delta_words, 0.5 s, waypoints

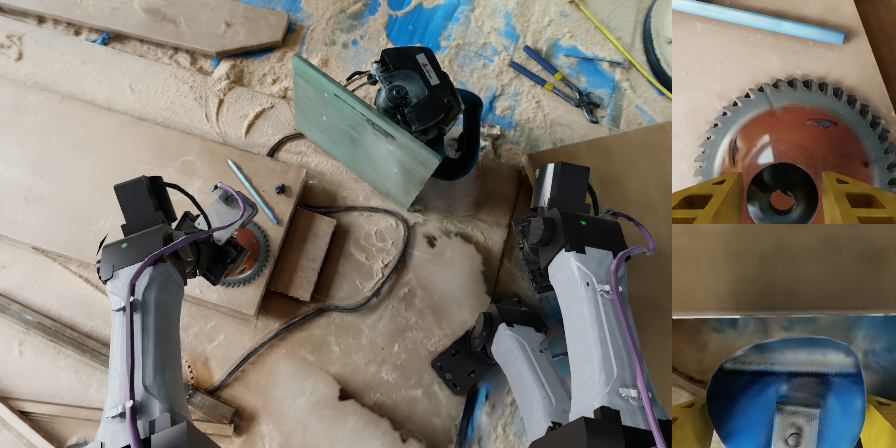R 338 709 147, 38 92 9, 23 0 -97, 68. L -184 688 165, 23 91 33, 79 3 -62, 35. Camera 770, -1 96 27, 100 1 0

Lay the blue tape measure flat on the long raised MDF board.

R left 23 up 47 away 16 tipaway 6 ccw 7 tipright 1 close 6 L right 1 down 16 near 5 tipnear 1 tipright 1 close 5
